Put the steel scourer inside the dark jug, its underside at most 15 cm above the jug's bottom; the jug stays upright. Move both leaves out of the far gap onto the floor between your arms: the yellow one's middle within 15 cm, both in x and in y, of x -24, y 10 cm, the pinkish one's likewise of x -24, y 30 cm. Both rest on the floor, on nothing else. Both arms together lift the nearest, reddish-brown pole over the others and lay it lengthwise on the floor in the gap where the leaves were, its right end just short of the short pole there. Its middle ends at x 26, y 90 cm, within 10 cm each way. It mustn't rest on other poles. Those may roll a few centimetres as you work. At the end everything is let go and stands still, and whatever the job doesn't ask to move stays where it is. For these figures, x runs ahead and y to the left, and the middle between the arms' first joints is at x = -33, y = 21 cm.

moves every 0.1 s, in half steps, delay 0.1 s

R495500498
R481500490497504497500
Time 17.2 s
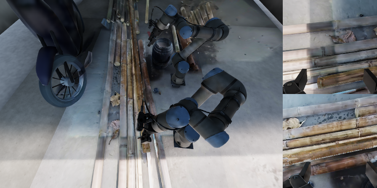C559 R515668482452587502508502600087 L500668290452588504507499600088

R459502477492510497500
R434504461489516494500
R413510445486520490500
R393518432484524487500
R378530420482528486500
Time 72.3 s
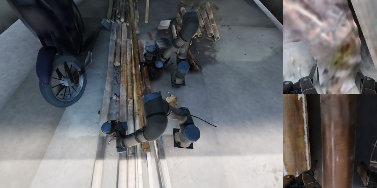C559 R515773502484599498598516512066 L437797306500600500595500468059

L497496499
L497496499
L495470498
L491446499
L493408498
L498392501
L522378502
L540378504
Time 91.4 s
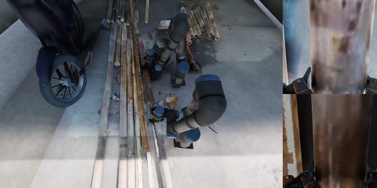C559 R514784501484599497598517513067 L538786336500600500599499516072

R497476499 L501478502
R497476499 L501478502
R497476499 L501480502
R496476500 L501478502
R497476499 L501478502
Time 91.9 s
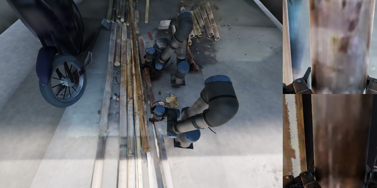C559 R514779501484599497598517513067 L538781336501600500599499516072

R497476499 L503478501
R498476501 L503478501
R496484500 L501486502
R496484500 L501486502
R497482499 L501486502
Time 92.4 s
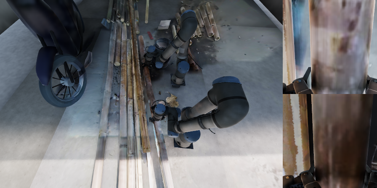C559 R514775501484599497598516513067 L538777336500600500599500516072

R498480501 L503482501
R497488499 L501490502
R497496499
hold
hold
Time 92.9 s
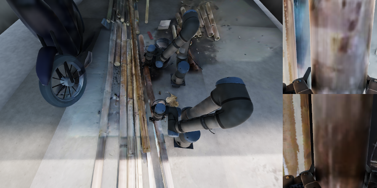C559 R514773501484599497598517513067 L538775336500600500599500516072

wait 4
R483480479 L486484480
R471462458 L472466459
R453440432 L454442434
R451434427 L448436426
R445428416500502500490 L441428418
R446428416 L441430418500502500490
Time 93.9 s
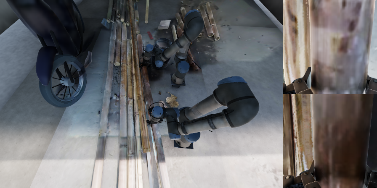C559 R507763490484599497598516513067 L530765325501600500599499516072

R445428416 L440428416
R445426416 L440428416
R442426415 L440428416
R445426416501502502490 L441428418
R459448437 L455452438
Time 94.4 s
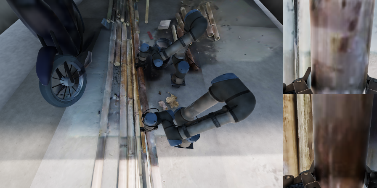C559 R495747471484599498598516512068 L516748306500600500599500515072

R473468457 L472472459502502499490
R482484475 L485490478
R479484474 L484488476
R480484476 L483490477
R480486476 L484490476
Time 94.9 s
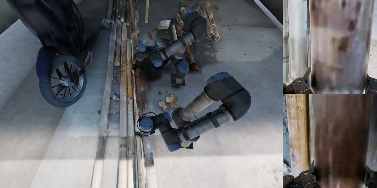C559 R489741462484599498598516512067 L509742296500600500599500514072

R480486476 L483488479
R483488479 L486490480
R483494479 L486496480
R484498474 L485502478
R480502471 L482504475
